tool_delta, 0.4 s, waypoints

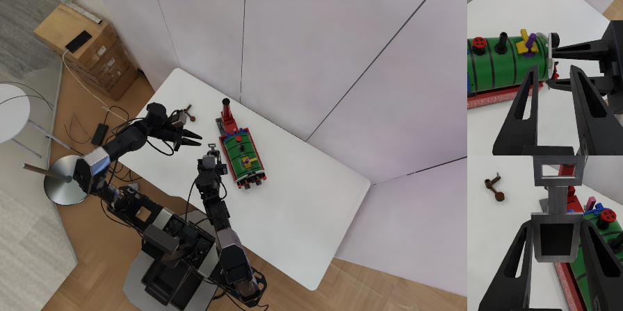R -79 1020 280, 0 35 94, 100 -9 4, 35. L -132 953 314, 91 38 -13, 1 -34 -94, 26. Camera 1323, 0 97 26, 100 0 0

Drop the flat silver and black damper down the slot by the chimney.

R500500500500500500465 L494499543499498499501
